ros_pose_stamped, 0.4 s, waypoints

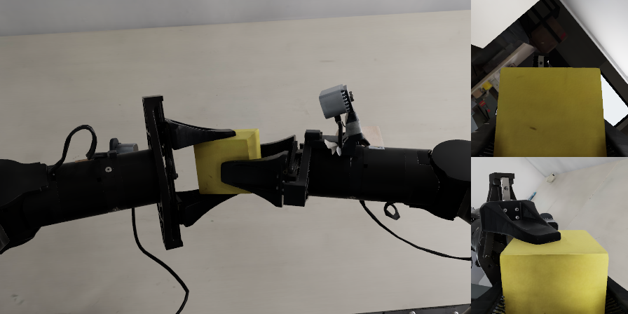R 194 -3 318, 22 96 -18, 63 -28 -72, 59. L 193 16 323, 24 -95 -20, 75 5 66, 59. Camera 5 12 705, 45 -2 -89, -5 -100 0
right_pose: {position: {x: 0.1939, y: -0.0034, z: 0.3179}, orientation: {x: -0.743, y: -0.200, z: -0.297, w: 0.566}}
right_gripper: {position: 0.0590}
left_pose: {position: {x: 0.1934, y: 0.0159, z: 0.3232}, orientation: {x: 0.666, y: 0.398, z: -0.183, w: 0.604}}
left_gripper: {position: 0.0593}

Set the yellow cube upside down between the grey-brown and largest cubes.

right_pose: {position: {x: 0.1962, y: -0.0015, z: 0.3195}, orientation: {x: -0.743, y: -0.199, z: -0.304, w: 0.563}}
right_gripper: {position: 0.0185}
left_pose: {position: {x: 0.1933, y: 0.0162, z: 0.3236}, orientation: {x: 0.662, y: 0.398, z: -0.186, w: 0.607}}
left_gripper: {position: 0.0185}
